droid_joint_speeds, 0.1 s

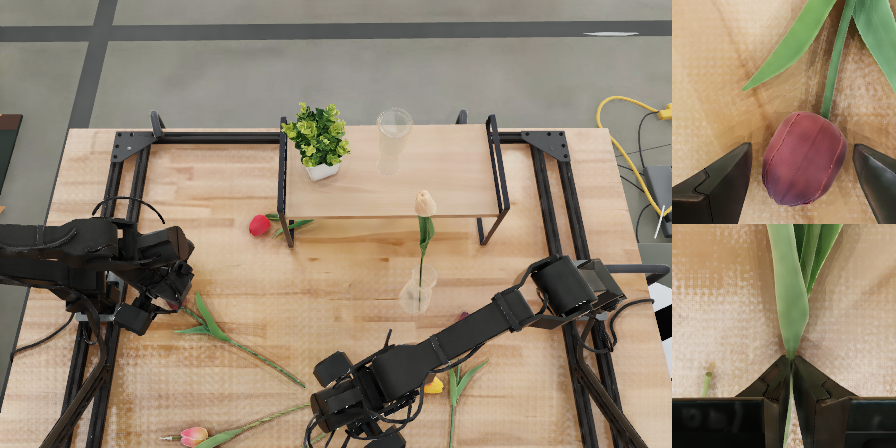R joints 26 129 95 -37 -3 171, -215 -6 13, -17 27 -95, -82 -57 -1, 1. L joints 11 49 19 -48 8 34, 4 320 18, -9 -23 -97, -92 40 -1, 54. Camera -300 10 1014, 42 0 -91, 0 -100 0

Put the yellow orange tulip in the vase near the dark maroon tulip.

[0.00, 0.00, 0.00, 0.00, 0.00, 0.00, 1.00, 0.00, 0.00, 0.00, 0.00, 0.00, 0.00, 0.33]
